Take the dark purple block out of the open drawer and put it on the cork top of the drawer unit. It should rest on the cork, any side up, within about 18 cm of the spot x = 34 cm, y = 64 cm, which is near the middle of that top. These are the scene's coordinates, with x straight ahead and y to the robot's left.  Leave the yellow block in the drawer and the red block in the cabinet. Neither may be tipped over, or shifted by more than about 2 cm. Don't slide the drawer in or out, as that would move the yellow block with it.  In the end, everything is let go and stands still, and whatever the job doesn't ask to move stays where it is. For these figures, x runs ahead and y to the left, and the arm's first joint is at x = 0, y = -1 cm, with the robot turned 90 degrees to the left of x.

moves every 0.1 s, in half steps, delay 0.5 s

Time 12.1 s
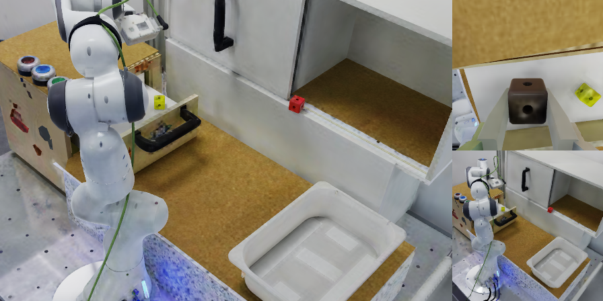C540 R418746635499600500576500565035e438691517

R461504557
R462510555
R463514554
R481506533
R488510523
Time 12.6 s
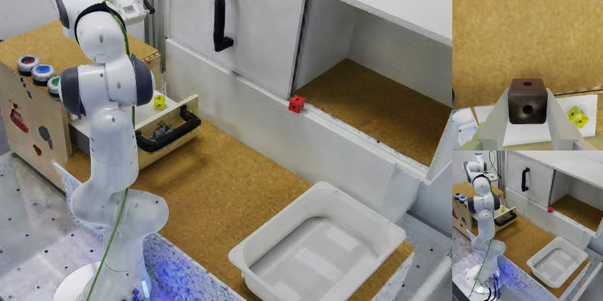C540 R408744650499600500576501565035e439694535

R490518517
R482528525
R485524524
R493512516
R495506511
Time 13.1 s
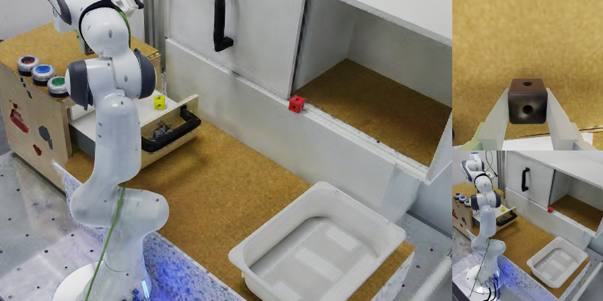C540 R400747660499600500576501565035e438700550

R496508509
R499510508
R502510505
R501512503
R501514503
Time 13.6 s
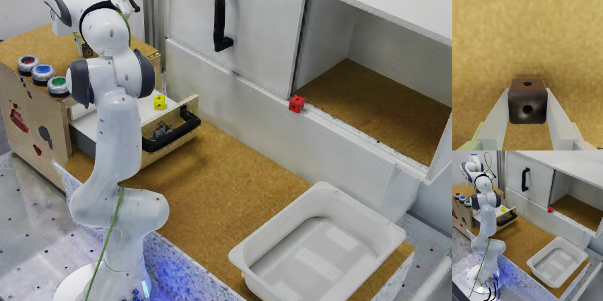C540 R396753665499600500576501565035e438702554

R503508503
R504500502
R504498500
R504498500
R504498500
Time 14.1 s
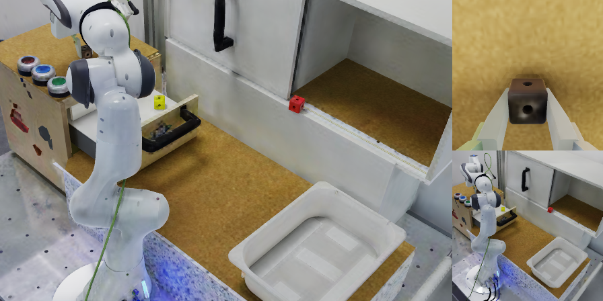C540 R395756666499600500576501565035e437703555

R504498500
R504498500
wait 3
R500500500500500500540
R500498500500500500540
R500498500500500500539
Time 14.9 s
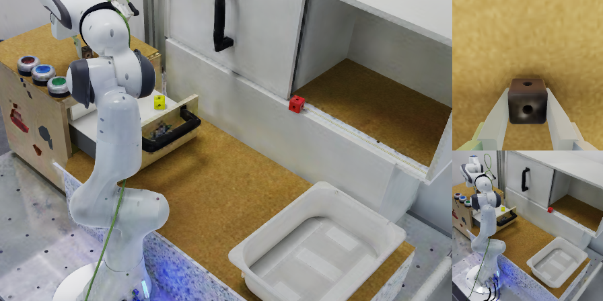C540 R396756666500600500576500565035e437703555

R500498500500500500519
R500470500
R500440500
R500406500
R499396502
R498438504
R498482504
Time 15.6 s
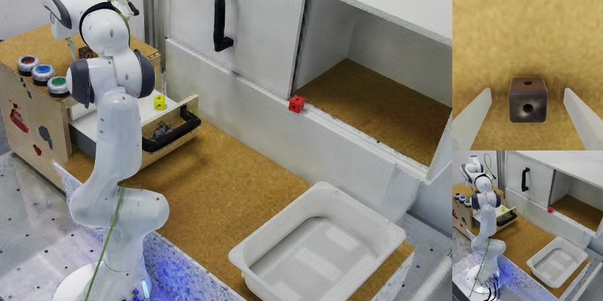C540 R396755666500600500576500565078e437704556

R496512505
R498506505
hold
hold
hold
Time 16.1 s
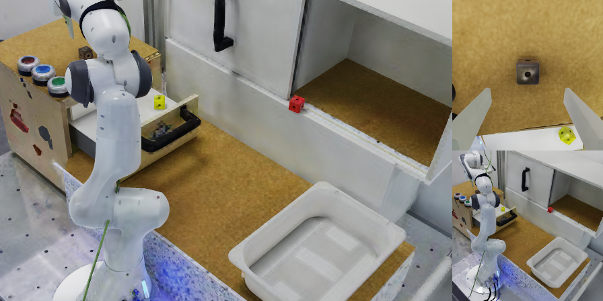C540 R396737666500600500576500565078e435707561

hold
hold
hold
hold
hold
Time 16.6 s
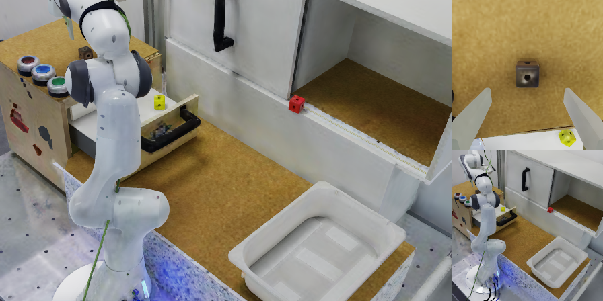C540 R396737666500600500576500565078e435708561

hold
hold
hold
hold
hold
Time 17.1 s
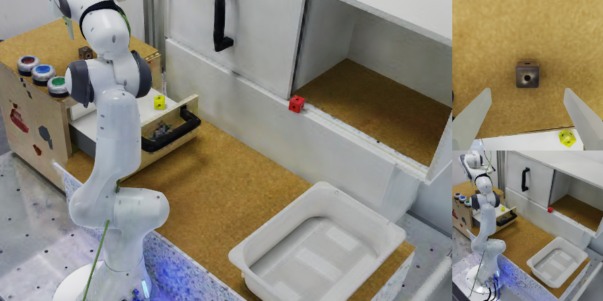C540 R396737666500600500576500565078e435708561

hold
hold
hold
hold
hold
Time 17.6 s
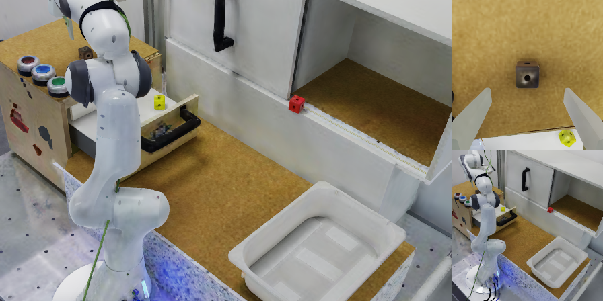C540 R396737666500600500576500565078e435708561

done
